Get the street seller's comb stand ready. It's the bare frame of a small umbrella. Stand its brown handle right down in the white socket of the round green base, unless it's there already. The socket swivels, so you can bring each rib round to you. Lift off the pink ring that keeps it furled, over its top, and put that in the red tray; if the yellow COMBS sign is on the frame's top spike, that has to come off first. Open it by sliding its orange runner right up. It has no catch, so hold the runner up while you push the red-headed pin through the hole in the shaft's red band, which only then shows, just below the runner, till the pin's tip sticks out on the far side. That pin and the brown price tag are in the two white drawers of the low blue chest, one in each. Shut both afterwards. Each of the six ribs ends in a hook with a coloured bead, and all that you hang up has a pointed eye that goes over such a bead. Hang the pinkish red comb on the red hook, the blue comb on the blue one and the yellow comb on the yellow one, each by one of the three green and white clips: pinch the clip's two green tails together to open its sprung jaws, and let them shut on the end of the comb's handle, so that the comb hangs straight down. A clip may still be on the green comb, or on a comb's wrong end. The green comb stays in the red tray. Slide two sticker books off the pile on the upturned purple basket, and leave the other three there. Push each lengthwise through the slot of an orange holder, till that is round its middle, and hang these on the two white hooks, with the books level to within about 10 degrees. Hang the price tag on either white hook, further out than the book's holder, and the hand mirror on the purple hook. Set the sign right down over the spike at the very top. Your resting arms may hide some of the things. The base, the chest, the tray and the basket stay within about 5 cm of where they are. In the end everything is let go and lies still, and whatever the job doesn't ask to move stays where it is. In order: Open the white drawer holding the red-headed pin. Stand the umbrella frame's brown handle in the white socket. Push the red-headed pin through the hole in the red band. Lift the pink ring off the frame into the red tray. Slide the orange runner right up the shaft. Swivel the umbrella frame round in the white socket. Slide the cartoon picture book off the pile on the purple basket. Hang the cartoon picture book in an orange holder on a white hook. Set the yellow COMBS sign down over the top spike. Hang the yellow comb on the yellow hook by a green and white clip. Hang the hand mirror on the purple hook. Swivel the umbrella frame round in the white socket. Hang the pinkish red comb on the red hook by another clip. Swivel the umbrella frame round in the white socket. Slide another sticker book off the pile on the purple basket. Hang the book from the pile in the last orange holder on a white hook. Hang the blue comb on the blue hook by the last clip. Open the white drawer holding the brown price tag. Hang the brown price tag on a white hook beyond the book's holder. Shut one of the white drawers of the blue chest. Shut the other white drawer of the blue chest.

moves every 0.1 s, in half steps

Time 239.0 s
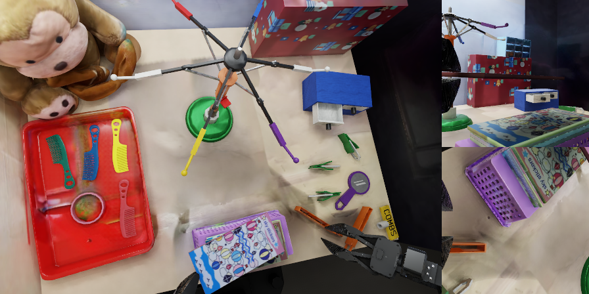C576 R601666222442576529546501589027e676539198 L510642207558501582499600500005e474576101

R583528512495514489500
R561520509497510494500
R532510504498506496500
R514506500 Le484496502
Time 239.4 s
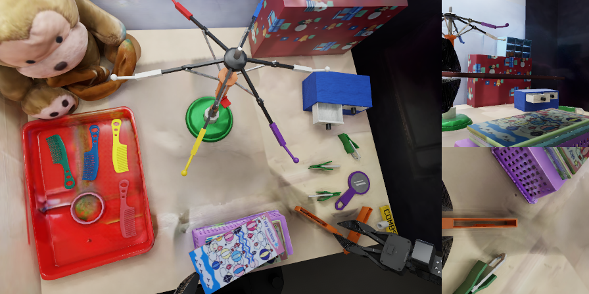C576 R611669224447579531551500586027e676538198 L510642207557501582499600500005e473576101

Le486496502
hold
hold
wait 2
L500520496
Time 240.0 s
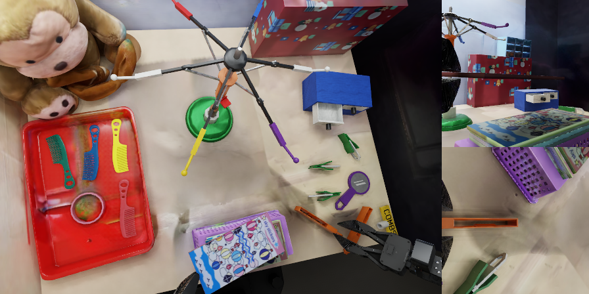C576 R611669224448579531552500586027e676538198 L510642207558501582500600500005e472577101

L501542492
L503552494
L502550496
L502548496e487528523
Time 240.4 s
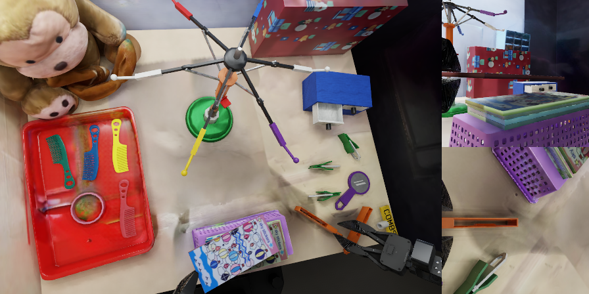C576 R611669224448579531552500586027e676538198 L510652205557501582499600499005e472582104

L500550496e485528524
L502540496
L502530500
L500514502500500500514
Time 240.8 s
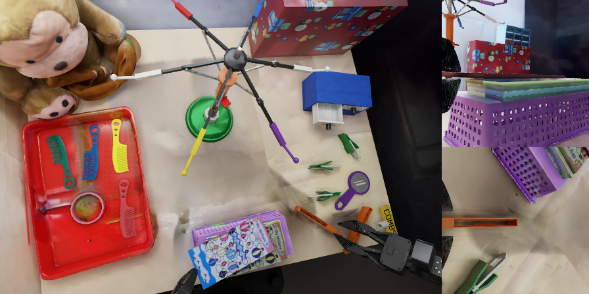C576 R611669224448579531552500586027e676538198 L511659204558501582500600499006e471586108

L500506502500500500510
L500500502500500500508
hold
hold
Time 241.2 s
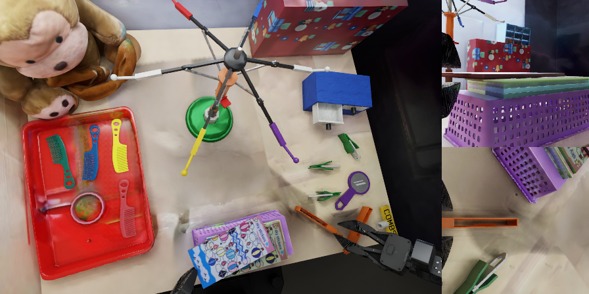C576 R611669224448579531552500586027e676538198 L511660204558501582500600499014e471586108

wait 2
L515500508
L531500514
L525498511502500498486
L507498505502500498486e496502504
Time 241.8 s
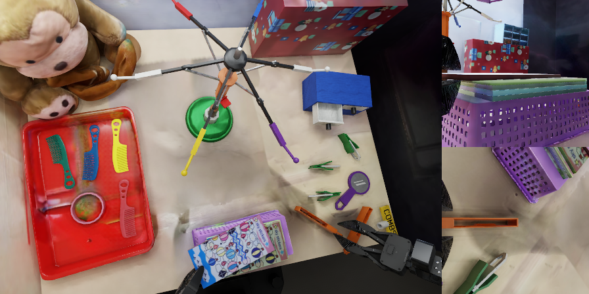C576 R611669224448579531552500586027e676538198 L514660206557500582500600500007e473587108

L498500502500500500492e490498501
hold
hold
hold
L500484498
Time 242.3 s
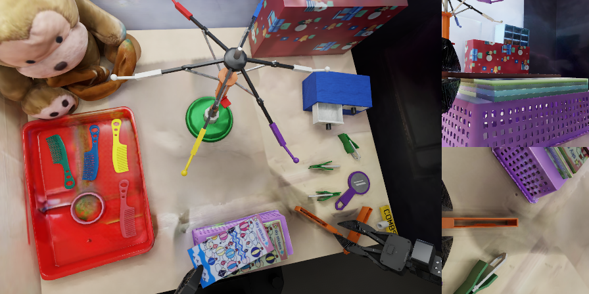C576 R611669224448579531552500586027e676538198 L514659206558500582500600499006e472586108

L500466498
L492436501500498500496
L483418504500494500496
L477426503502494500496
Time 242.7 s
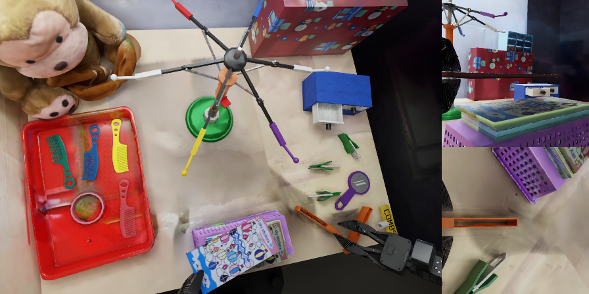C576 R611669224448579531552500586027e676538198 L513647207556500583501600499006e470579103

L475444503502492502496e482454480
L483472504e485474490
L496488500
hold
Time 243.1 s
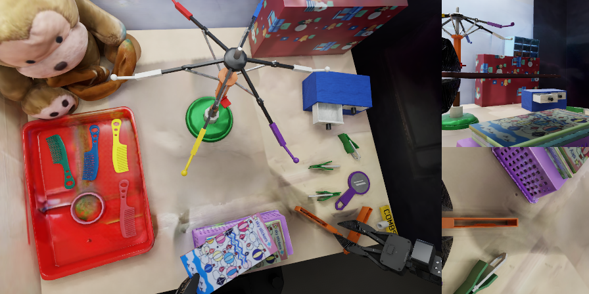C576 R611669224448579531552500586027e676539197 L510642207553501585500600500006e469574101

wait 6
R485514506
R472530515
R463534522
R469534523502502502500
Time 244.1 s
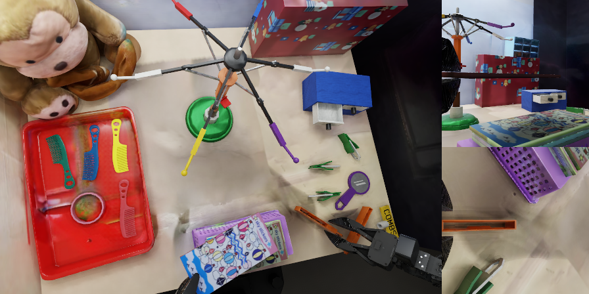C576 R606675226448580531552501586027e676545197 L510642207553501585500600500006e468574101

R473532521
R476532519
R484518514502500500473
R493506507502500500473
